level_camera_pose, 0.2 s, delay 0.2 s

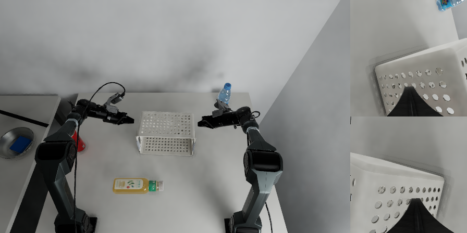R 134 840 526, -71 66 23, 70 69 20, 0. L -194 833 535, 76 62 19, 65 -72 -25, 0. Camera 959, 1 83 56, 100 -2 0
R534710381429566523570569520000 L451708384576562519565428475000

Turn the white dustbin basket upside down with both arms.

R531708379425563519566572522000 L454708381581558513559422477000
